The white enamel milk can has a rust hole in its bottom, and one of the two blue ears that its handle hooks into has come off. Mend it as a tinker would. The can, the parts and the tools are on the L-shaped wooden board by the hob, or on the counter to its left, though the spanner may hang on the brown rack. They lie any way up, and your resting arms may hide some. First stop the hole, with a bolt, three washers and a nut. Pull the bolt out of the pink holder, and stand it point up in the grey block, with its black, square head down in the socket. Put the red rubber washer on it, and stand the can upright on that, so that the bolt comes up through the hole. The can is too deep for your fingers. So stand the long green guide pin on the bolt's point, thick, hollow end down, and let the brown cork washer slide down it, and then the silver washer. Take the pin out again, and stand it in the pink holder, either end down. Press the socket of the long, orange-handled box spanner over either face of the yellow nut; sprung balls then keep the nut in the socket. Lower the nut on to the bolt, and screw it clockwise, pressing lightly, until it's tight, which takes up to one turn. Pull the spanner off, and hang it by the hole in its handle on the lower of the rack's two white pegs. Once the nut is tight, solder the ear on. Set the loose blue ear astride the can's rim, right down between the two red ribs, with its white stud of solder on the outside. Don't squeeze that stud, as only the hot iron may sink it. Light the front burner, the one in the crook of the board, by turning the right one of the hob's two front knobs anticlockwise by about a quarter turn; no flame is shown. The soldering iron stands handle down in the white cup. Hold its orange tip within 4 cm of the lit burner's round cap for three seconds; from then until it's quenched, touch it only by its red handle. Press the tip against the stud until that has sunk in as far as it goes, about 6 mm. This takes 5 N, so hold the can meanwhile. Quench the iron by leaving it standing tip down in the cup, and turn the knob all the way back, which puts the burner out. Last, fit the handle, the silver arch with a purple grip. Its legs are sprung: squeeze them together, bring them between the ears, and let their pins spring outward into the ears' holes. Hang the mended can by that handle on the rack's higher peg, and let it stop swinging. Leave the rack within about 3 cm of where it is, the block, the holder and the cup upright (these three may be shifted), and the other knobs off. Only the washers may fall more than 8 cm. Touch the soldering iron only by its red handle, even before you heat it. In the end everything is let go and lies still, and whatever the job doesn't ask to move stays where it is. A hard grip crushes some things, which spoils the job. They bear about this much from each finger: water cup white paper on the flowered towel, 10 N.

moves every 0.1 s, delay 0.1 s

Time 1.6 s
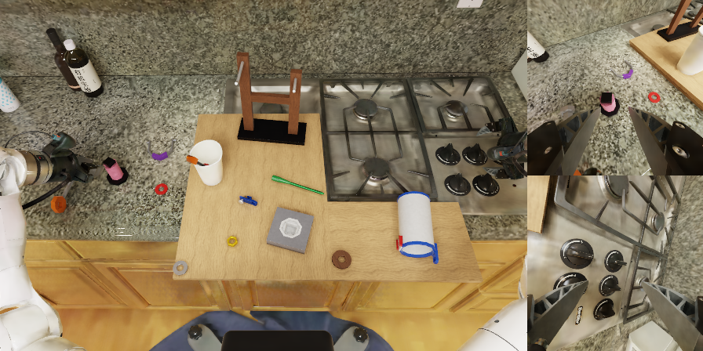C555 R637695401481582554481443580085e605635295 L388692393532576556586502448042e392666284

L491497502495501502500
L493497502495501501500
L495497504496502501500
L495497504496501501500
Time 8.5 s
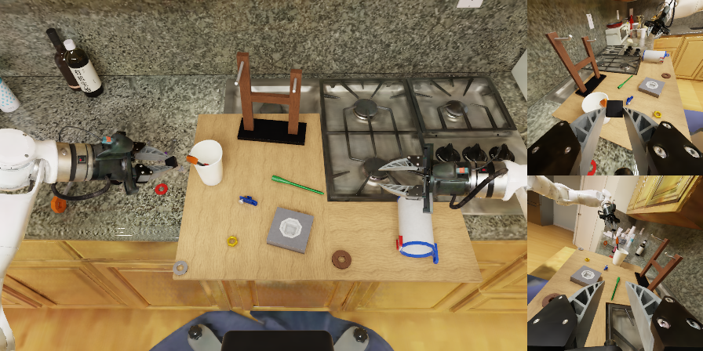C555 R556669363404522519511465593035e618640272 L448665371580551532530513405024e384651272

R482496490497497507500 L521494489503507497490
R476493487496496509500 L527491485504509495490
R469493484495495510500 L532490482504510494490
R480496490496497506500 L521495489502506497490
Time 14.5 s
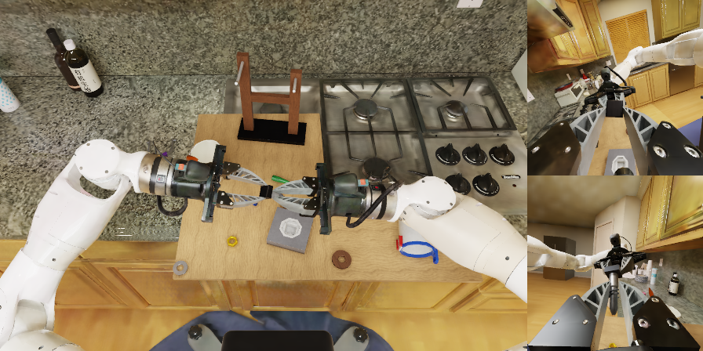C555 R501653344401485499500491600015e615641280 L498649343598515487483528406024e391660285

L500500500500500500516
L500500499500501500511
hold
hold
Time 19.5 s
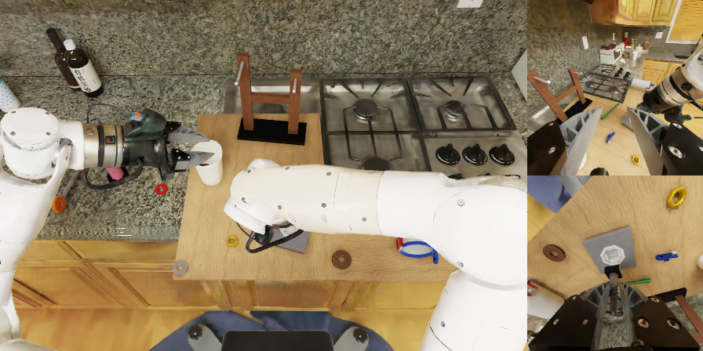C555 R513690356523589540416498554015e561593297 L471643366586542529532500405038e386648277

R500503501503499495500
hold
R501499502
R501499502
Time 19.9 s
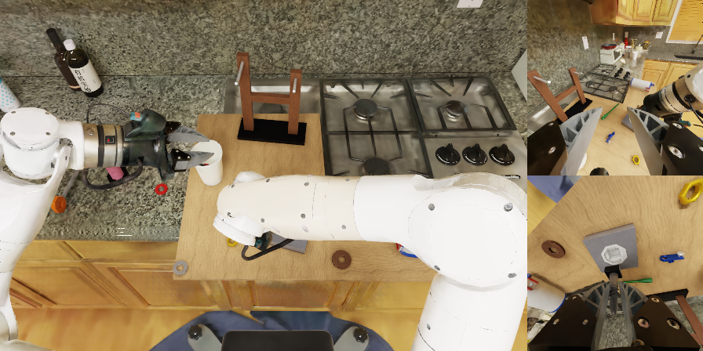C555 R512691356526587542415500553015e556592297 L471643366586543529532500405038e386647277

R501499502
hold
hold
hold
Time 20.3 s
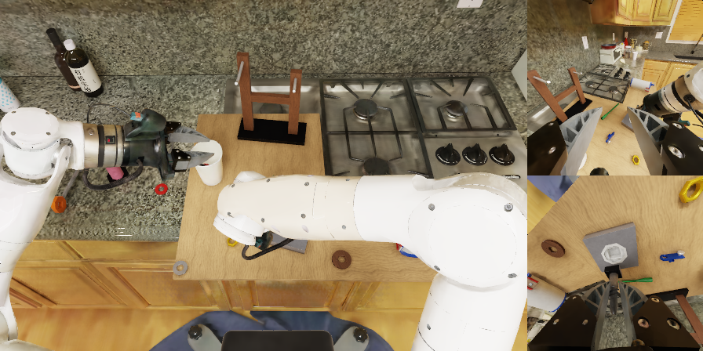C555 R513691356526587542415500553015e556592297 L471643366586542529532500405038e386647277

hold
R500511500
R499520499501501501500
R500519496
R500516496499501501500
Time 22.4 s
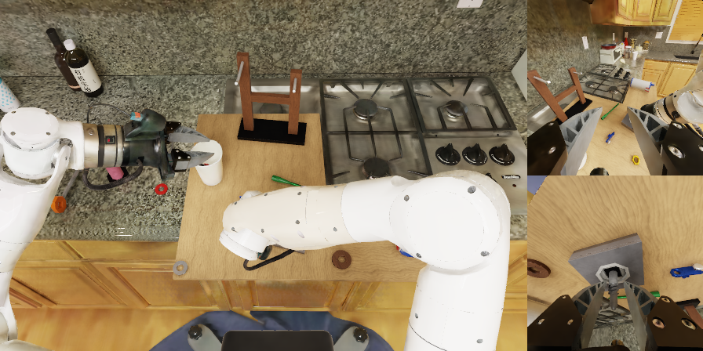C555 R513705356525587542417497556030e554596302 L471643366586542529532500405038e386646277

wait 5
R497486496 L489507505497497504515
R495472492 L479513510494495509515
R496475497 L486508507496497507509
R501475497 L486510508496497507500
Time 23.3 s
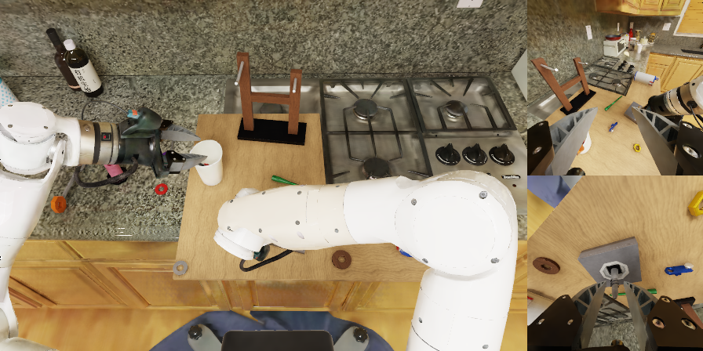C555 R511698353525587542417497556030e555594299 L465646368580551531537498407053e387645279

R503469492 L479520510493495510500
R501467495 L479519511493495509500
R514474497 L481519510494496509500
R527478498 L480522510494495510500
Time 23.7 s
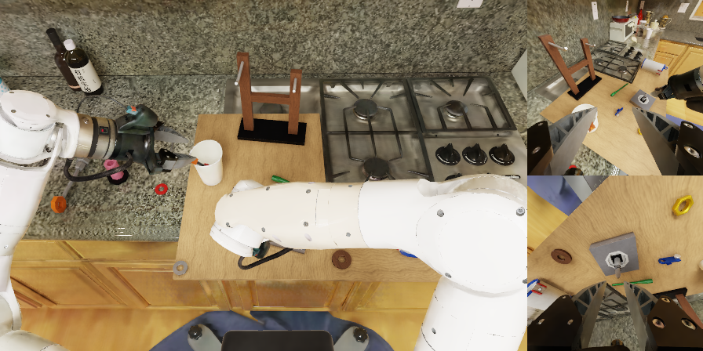C555 R513688350525587542417498555030e560590293 L457655373570564531543496410053e388643282

R532478499 L479523510493495510500
R532477499 L479524510493495510500e504486507
R533478499e528492472 L479526511493495510500e505485506
R533479499e527493471 L478528511493495511500
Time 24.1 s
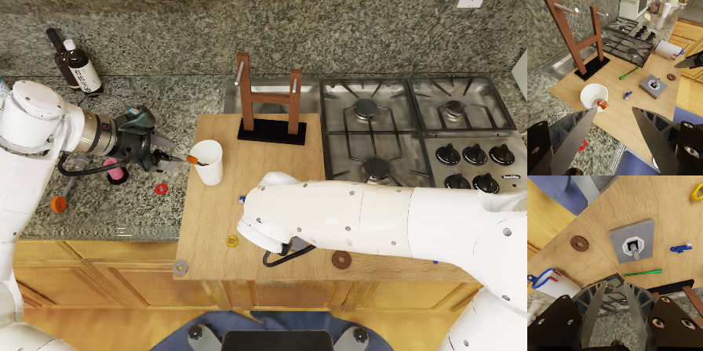C555 R526680348526587541417498555030e571587285 L448665377558576529551494414053e390639285

R531478499 L478529511493495510500
R531479499 L479528510494495510500
R530480499 L479528510494495510500
R520486500e513498478 L488518506495497506500e506488506
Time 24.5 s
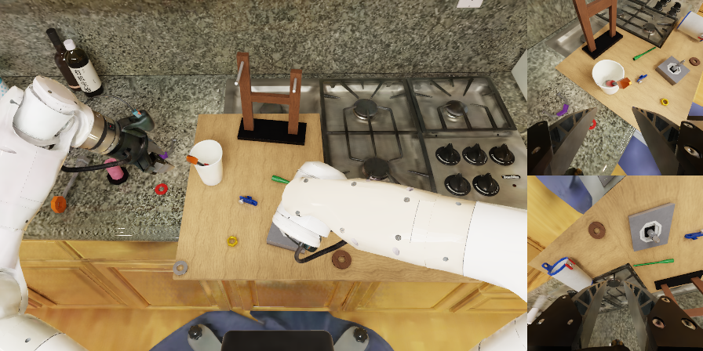C555 R538673347526587542417498555030e581586276 L438676382544586526558495418053e392636289

R520486499e511497476 L488519506495497506500e506487506
R526482498 L481525508495496509500
R530479498 L480531509494496510500
R519486500 L488521506496497506500
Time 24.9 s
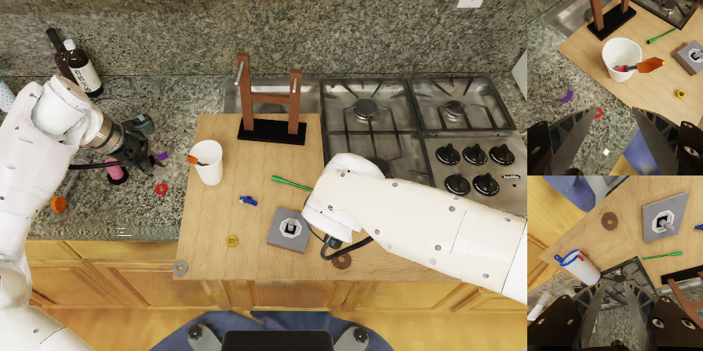C555 R548667346526587542417499555030e587586267 L432685385533592522562496422053e395633292

R517488500e507500479 L488522505496497506500
R521487499e506499476 L484527507495496507500e511492512
R521483499 L484530507494496508500e513491514
R516487500 L485522505495497507500
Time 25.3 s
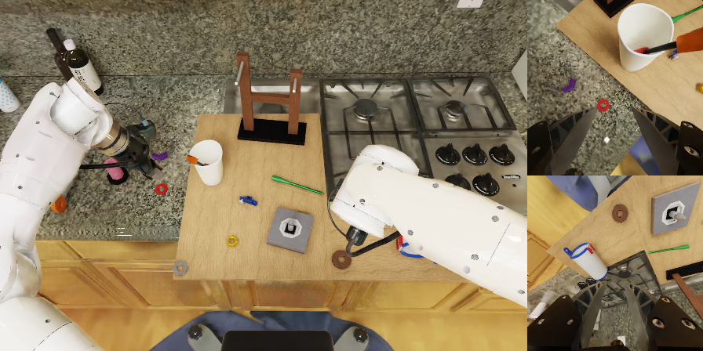C555 R556663345526587542417498555030e591587260 L426695387523596517566497425053e399632297

R508493501 L490517504497498505500
R503497501e492493488 L492516503497498504500
R502498501e488490488 L494515502497499503500
R502496501 L495512502498499503500
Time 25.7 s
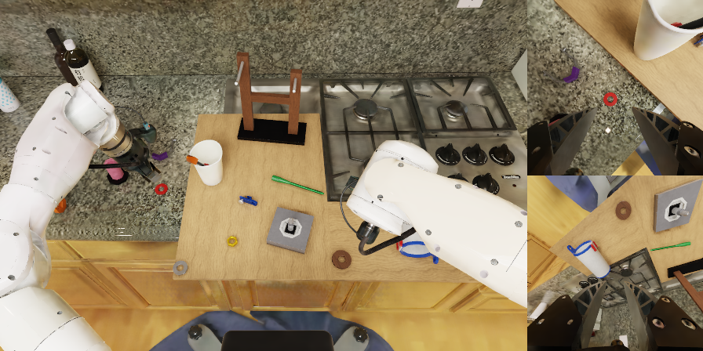C555 R558662345525587542417497556030e591588257 L422701389517597514568498427053e402631300

R501498501 L496510501e506493504
L497509501499499502500e506492503
Re491494493 L494507501498499503500
Re490493492 L497506501
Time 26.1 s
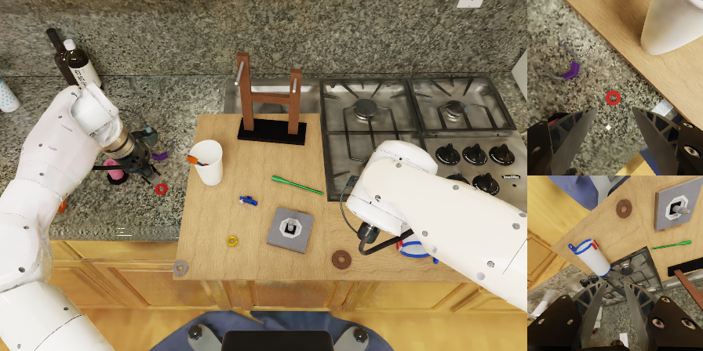C555 R558662345525587542417497556030e590586255 L420704390515598513569499428053e404630302

R501498500 L498507501499499501500
L497507500
L499504500
L501502500e504495502
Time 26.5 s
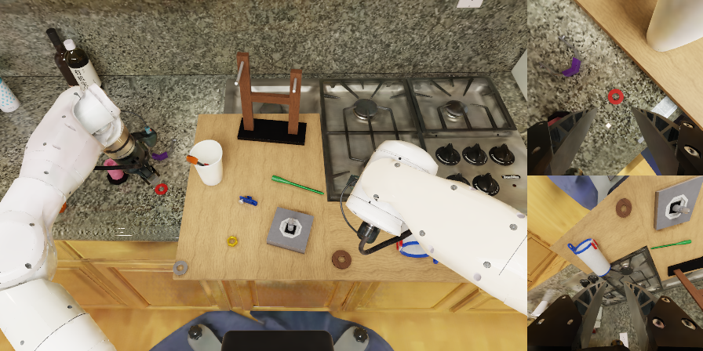C555 R558661345526587542417497556030e588585254 L419706390514598513570499429053e405630303

L502502499e504495502
hold
hold
hold
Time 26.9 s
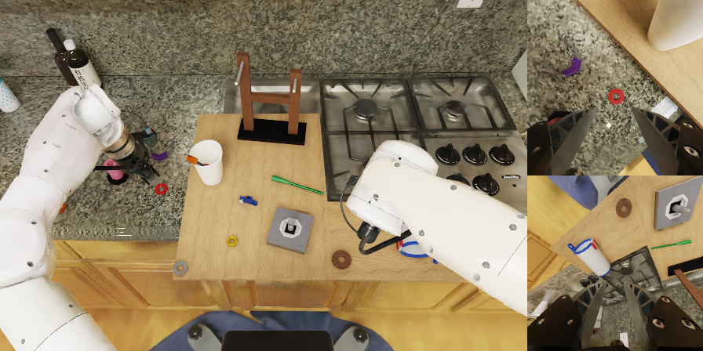C555 R558661345525587542417497556030e588585254 L419706390513598512570500428053e405629303

hold
hold
hold
hold
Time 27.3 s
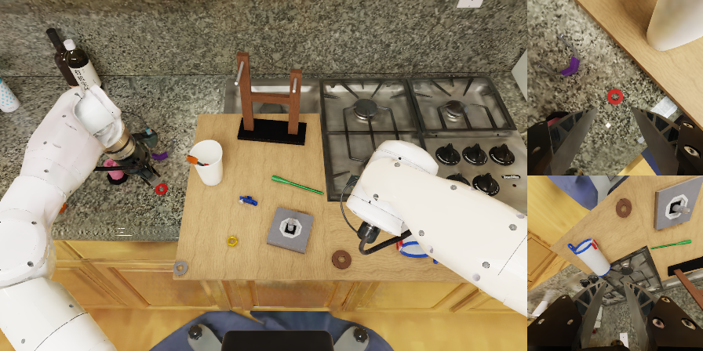C555 R558661345525587542417497556030e588585254 L420706390514598512570499429053e405630303

hold
L501512501
L502522502
L503520500
L503516501
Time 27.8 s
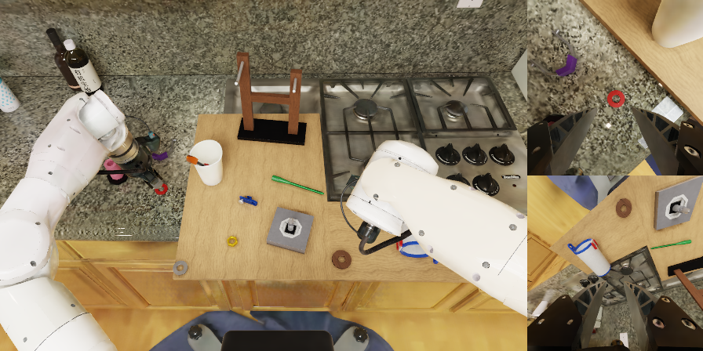C555 R558661345525587542417497556030e588585254 L420712390513598512570499429053e405631303

L503515502
L502513500
L502509501
L502509502
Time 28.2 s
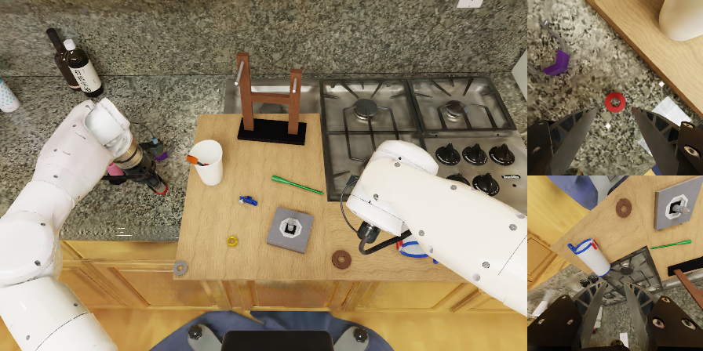C555 R558661345525587542417497556030e588585254 L421717391513598512570499429053e406634304

L502510501
L501505501e503497502
L501504501e504496502
L498505501
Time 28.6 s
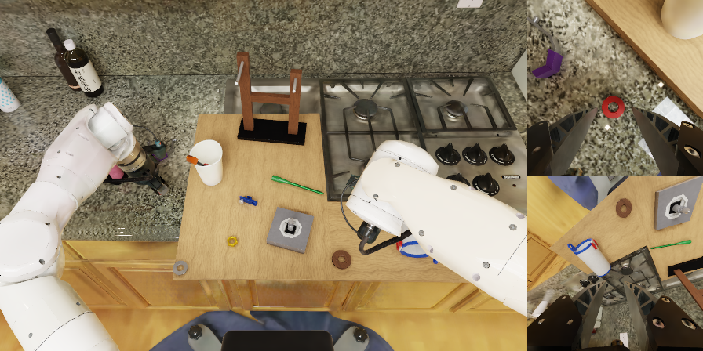C555 R558661345525587542417497556030e588585254 L422719391514598512570499428053e406634305

L499508501
L500508501
L501505501500500500495
L501502501500500500495
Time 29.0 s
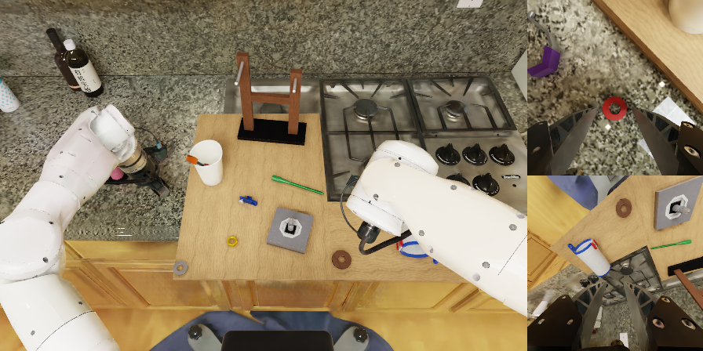C555 R558661345525587542417497556030e588585254 L421721392513598512570499429052e407634305

L500502500500501500490
L499502499500500500490
L499502499500500501490
L499502499500500501490
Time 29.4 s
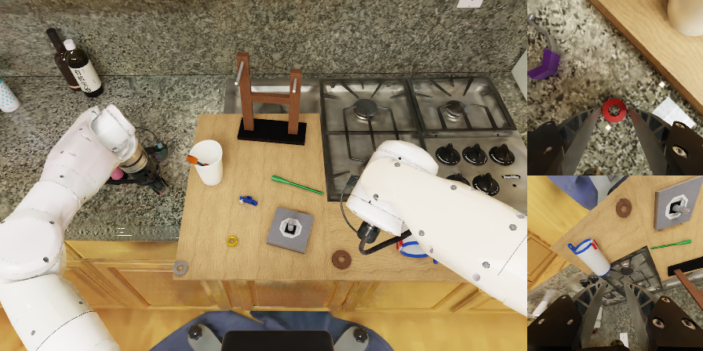C555 R558661345525587542417497556030e588585254 L422721392514598512570499428039e407635306

L498502500500500501490
L498502500499500500490
L498502499499500500490
L498502499500500500495
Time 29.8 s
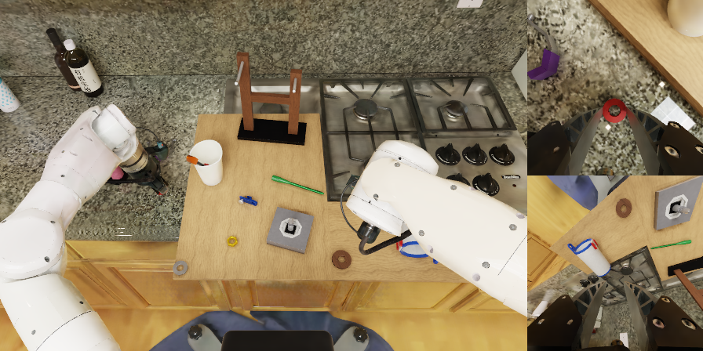C555 R558661345525587542417497556030e588585254 L422721392514598512570499428035e407635306

L498502499500500501495
L498502499500500500495
L498502499499500500505
L498502499
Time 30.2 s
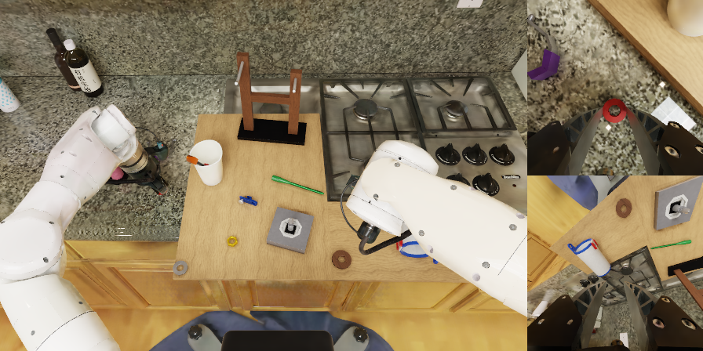C555 R558661345525587542417497556030e588585254 L422721392514598512570499428035e407635306

L498502499
L499502499
L499501499
L499501499
L499502499
L499502499
L499501499
L499501499
L499501499
L499501499
L499485499
L500468498
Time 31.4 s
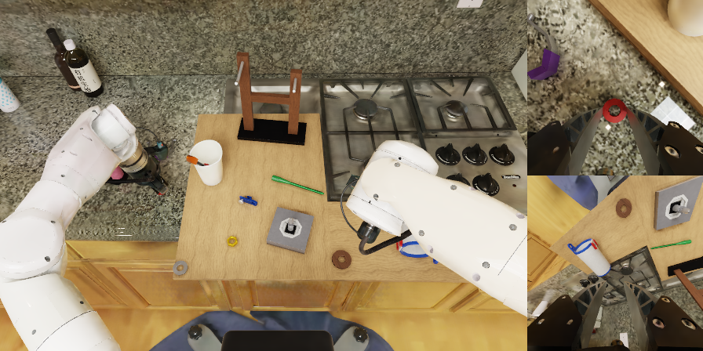C555 R558661345525587542417497556030e588585254 L421721391513599510570499428035e406633305

L512455489
L523453478
L529456470
L529456469
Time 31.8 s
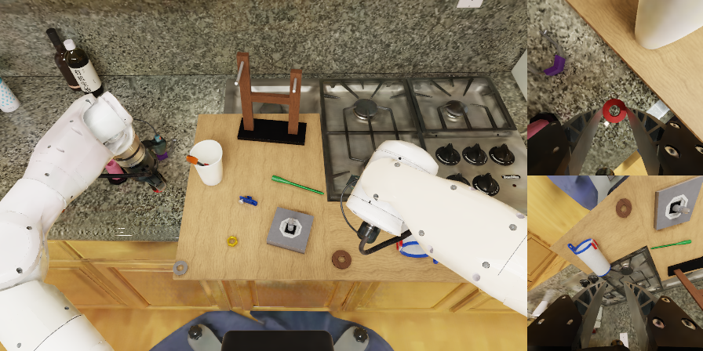C555 R558661345525587542417497556030e588585254 L427705383512599511571499429035e404623298

L533459469
L532462469
L528472472
L527480478
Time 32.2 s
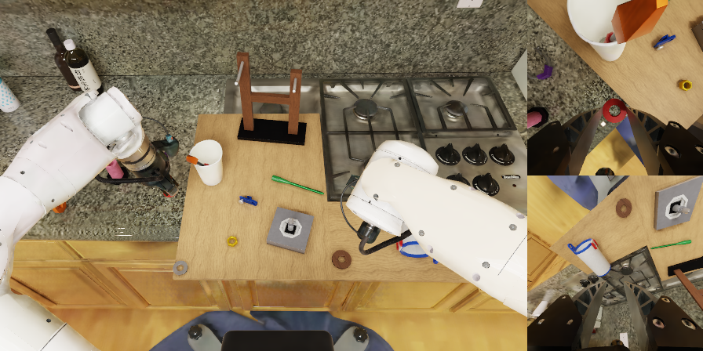C555 R558661345525587542417497556030e588585254 L440691370514598511570499428035e405608289

L528484480
L519488488
L521491490
L528493487e518480492
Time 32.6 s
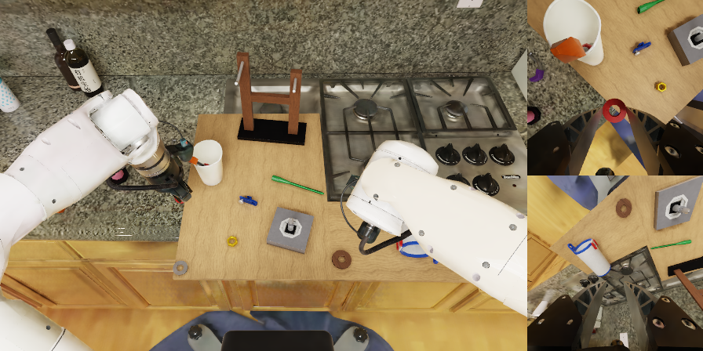C555 R558661345525587542417497556030e588585254 L449688364513599511570499429035e411599285

L535492484
L522494491
L525495491e519484494
L532495489e526480493
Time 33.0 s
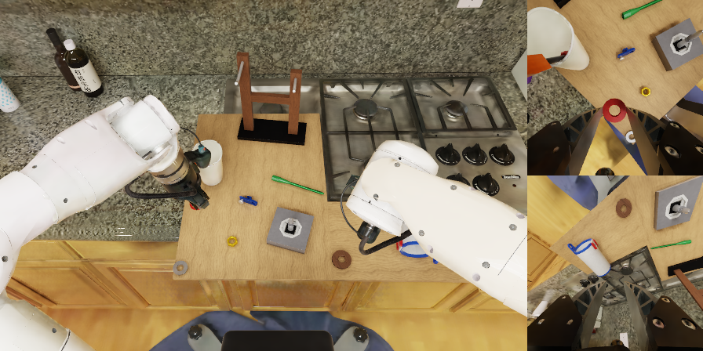C555 R558661345525587542417497556030e588585254 L460686359514598511570498429035e417593283

L535496486
L523497492
L526496492
L533496490e535481490
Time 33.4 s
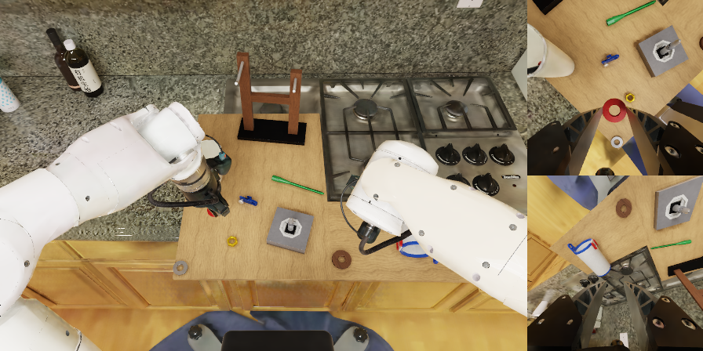C555 R558661345525587542417497556030e588585254 L470687355513599511571499429035e426587281

L539496486e544478487
L521497491
L522499495
L533499496e536491495
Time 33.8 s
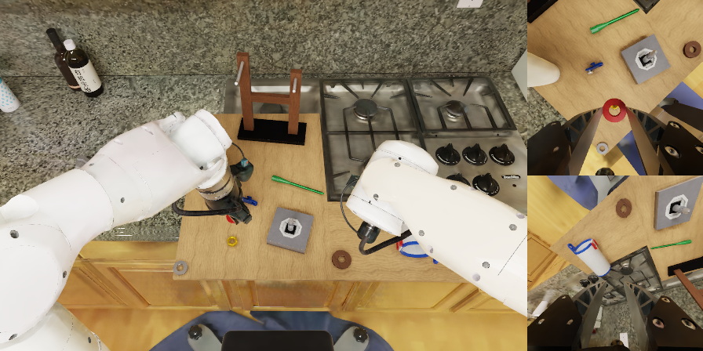C555 R558661345525587542417497556030e588585254 L481687351513599511571499429035e439582279

L541499494e544490493
L524498498
L524500504
L533501508
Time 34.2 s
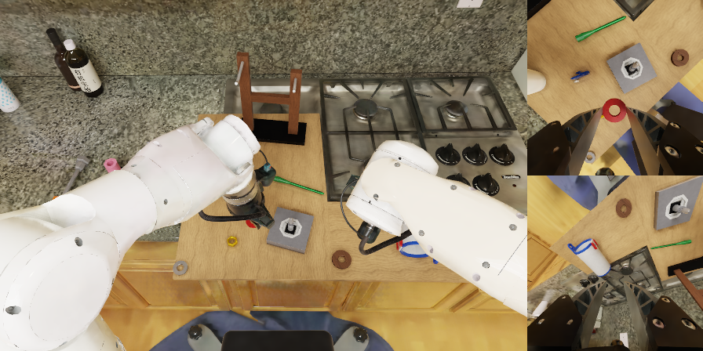C555 R558661345525587542417497556030e588585254 L492687350512599511571499429035e451580279

L537503507e536503504
L528502505e531502501
L521502506
L519501507
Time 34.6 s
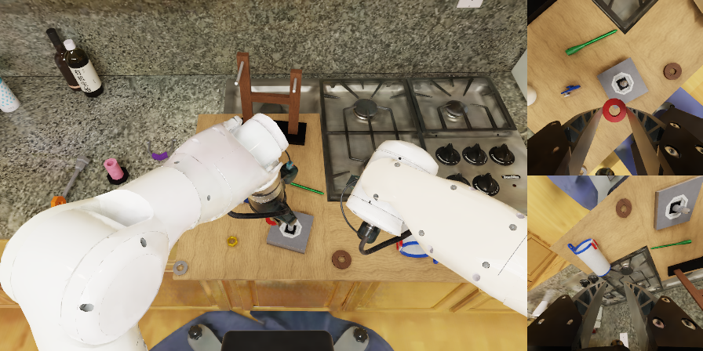C555 R558661345525587542417497556030e588585254 L502689352513599511570499429035e461581281

L518501506
L516500504e515503500
L513500502e515502498
L511499503
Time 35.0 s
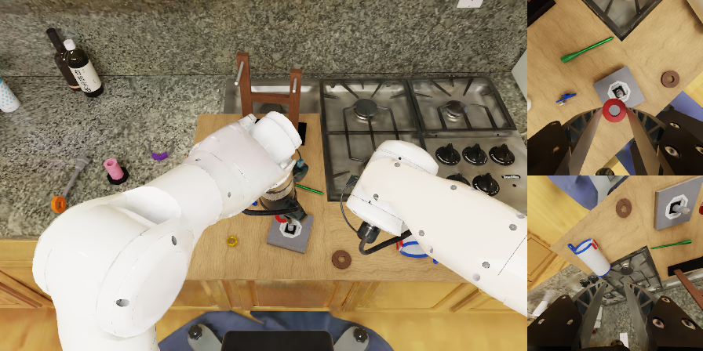C555 R558661345525587542417497556030e588585254 L507691353512599511570499428035e466583282

L511498504
L511499503
L511500502
L510499501
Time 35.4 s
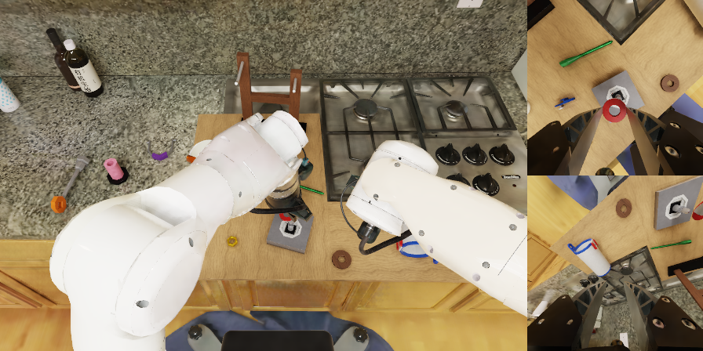C555 R558661345525587542417497556030e588585254 L509691355512599511570499429035e468584283

L507498500
L506498499
L505498499
L505498499
L505498499
L504498500
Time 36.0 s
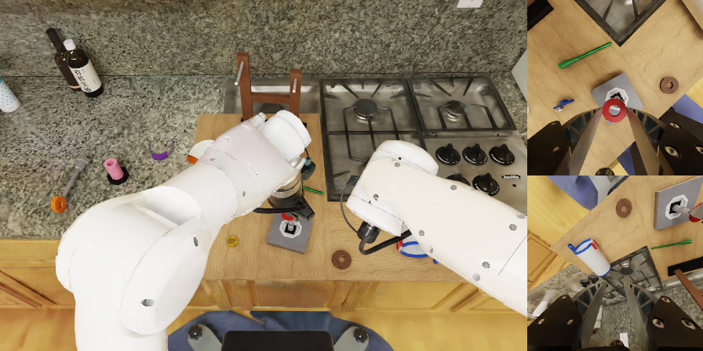C555 R558661345525587542417497556030e588585254 L511691355513599511570499428035e469584283

L503499500
hold
hold
hold
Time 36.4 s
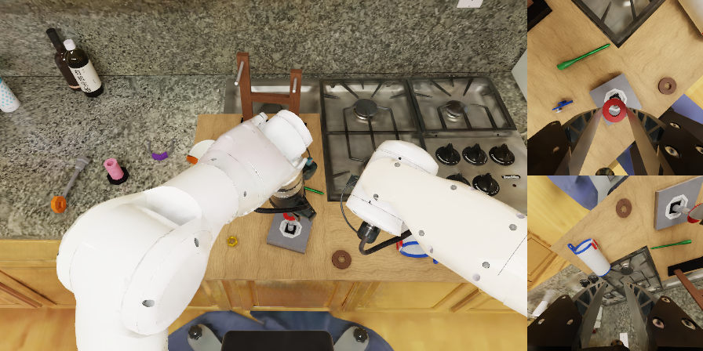C555 R558661345525587542417497556030e588585254 L511691355513598511570499428035e470584284

hold
L501508500499500502500
L502514500497500503500
L500514499497500503500
L499511500
L498511500
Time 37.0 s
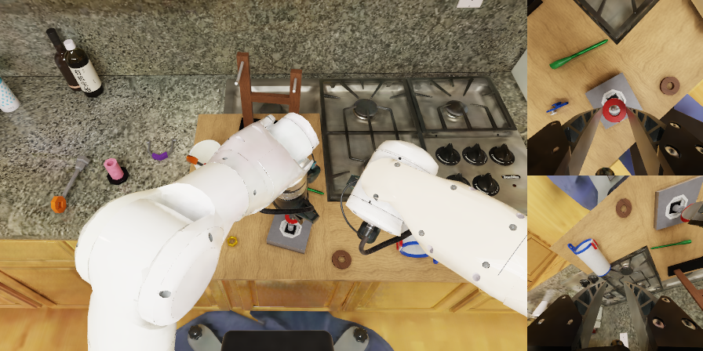C555 R558661345525587542417497556030e588585254 L512695355510599509569499428035e472586286

L498511500
L497507499
L497507500e494502506
L497508500e493502507
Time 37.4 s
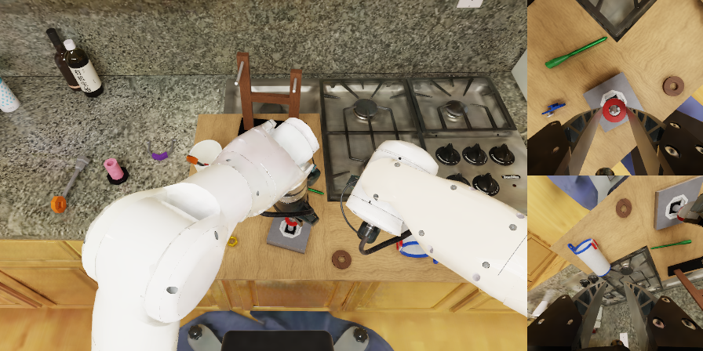C555 R558661345525587542417497556030e588585254 L512698355510599510570500428035e472587287

L500509498
L500509498
L499507499
L498504499499500501515
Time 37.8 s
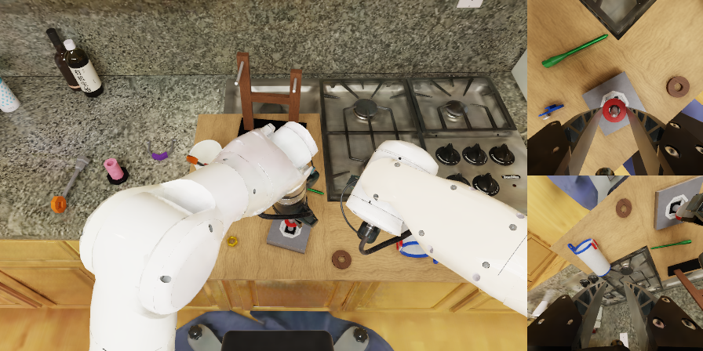C555 R558661345525587542417497556030e588585254 L512700355510599509569499428035e471588288

L499502500500500500515
L499501500500500500510
L498501499
L498501500
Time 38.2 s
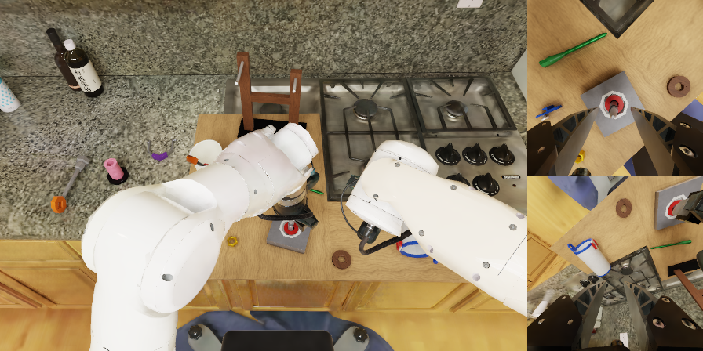C555 R558661345525587542417497556030e587585254 L512701355510599509569499428048e471588289

hold
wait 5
R504507501498497495540 L499485499
R508515501497494490540 L499470499
R506513500497496493540 L503475502
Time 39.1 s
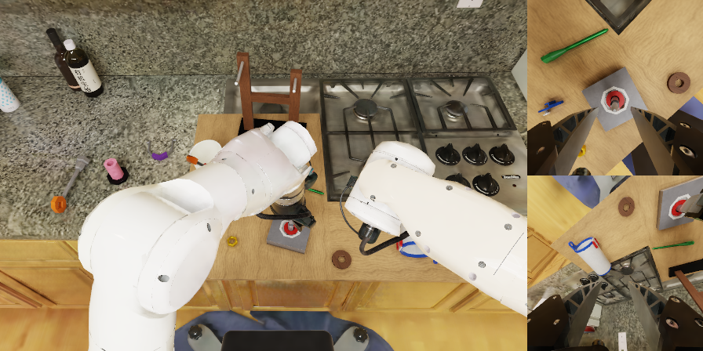C555 R559663346529586542415503552063e586584255 L510696354509599508570499428048e470587287

R507514499496496492522 L499476500
R510518501496494489510e484493510 L492471496
R509518500496495490500e484493510 L493471499
R509516500496495490500 L484483497
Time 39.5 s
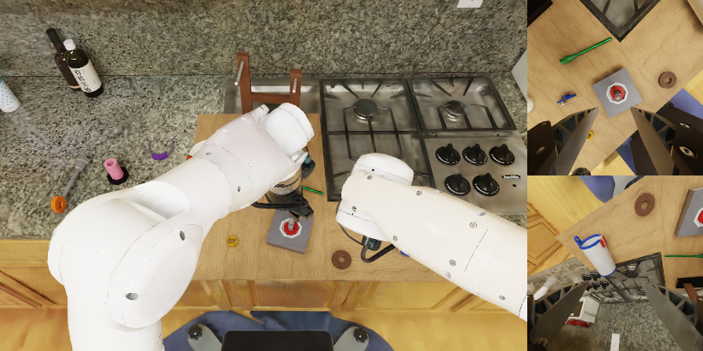C555 R562669346537584540413516546084e582582259 L508686354509599508570500428048e465583283

R510517501496494489500 L473491493e489490483
R510519500495495489500 L469493492e491490481
R510519500495495489500 L465494493
R510519501495494489500 L465495493
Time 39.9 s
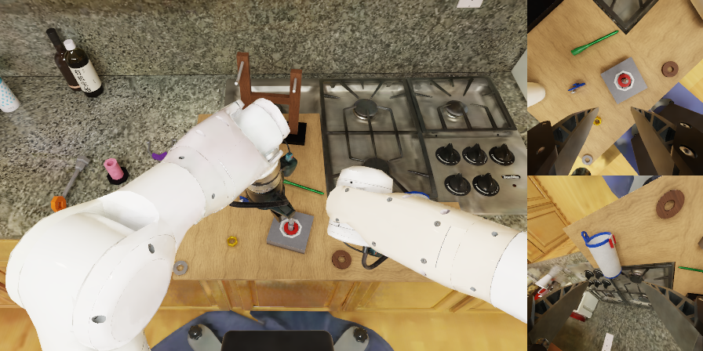C555 R566676347546580539413531538084e577581264 L496683351510599509569500428048e460580278

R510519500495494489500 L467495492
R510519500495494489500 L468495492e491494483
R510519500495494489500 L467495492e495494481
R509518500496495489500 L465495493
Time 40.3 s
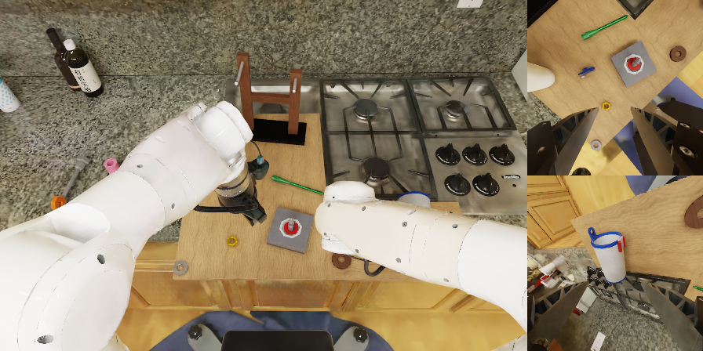C555 R570683347554575538416547528084e571581271 L482681348510599508569499428048e452578273

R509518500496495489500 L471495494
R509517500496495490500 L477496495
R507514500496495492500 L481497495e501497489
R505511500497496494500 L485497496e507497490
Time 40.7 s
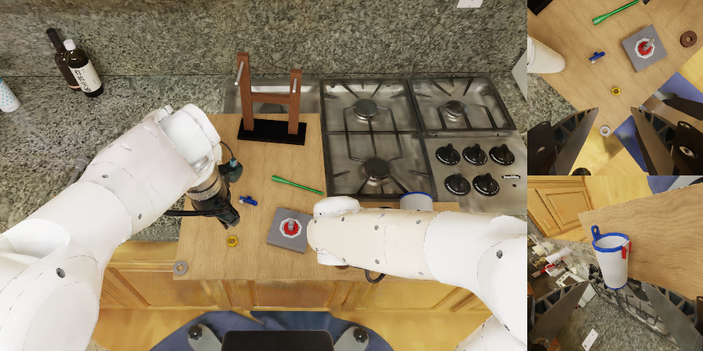C555 R573689348561569539421559520084e566581278 L472680345511599508569499428048e449577268

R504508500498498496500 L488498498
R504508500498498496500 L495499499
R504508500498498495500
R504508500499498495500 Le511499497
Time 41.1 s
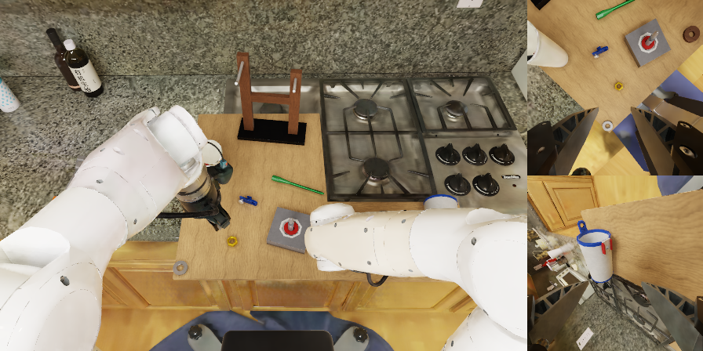C555 R575692348564566539425564516084e563583282 L469680345510599509570499428048e450576266

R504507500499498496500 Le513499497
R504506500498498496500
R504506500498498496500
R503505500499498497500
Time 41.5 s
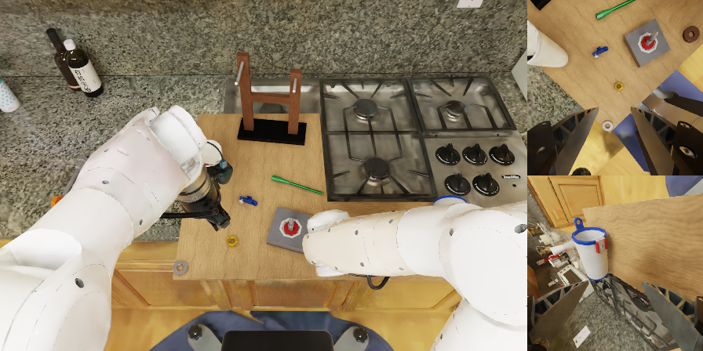C555 R576694348566563540428568512084e560584285 L469680345510599509570499428048e452576266

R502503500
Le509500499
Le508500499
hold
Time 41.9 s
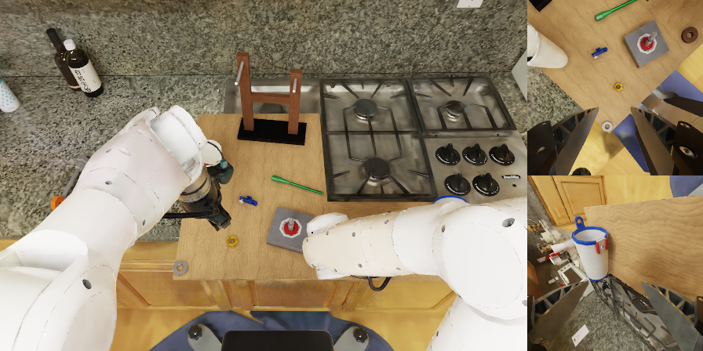C555 R577695348567563540428569511084e559584286 L469680345510599509569499428049e454576266

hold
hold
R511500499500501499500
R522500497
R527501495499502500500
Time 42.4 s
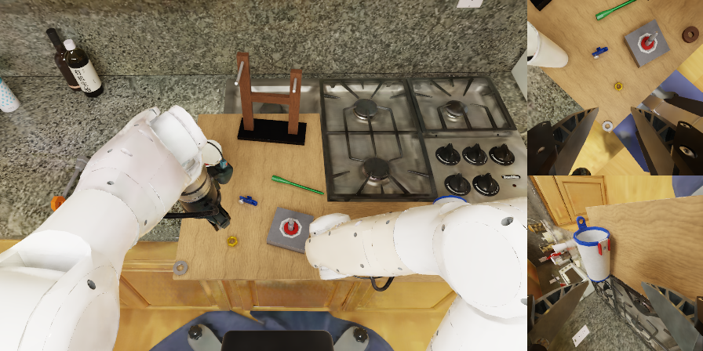C555 R581695347568562540430570511084e560584286 L469680345510599509569499428049e454576266

R525500496499503500500
R521499497
R514499498
R512500498500502500500
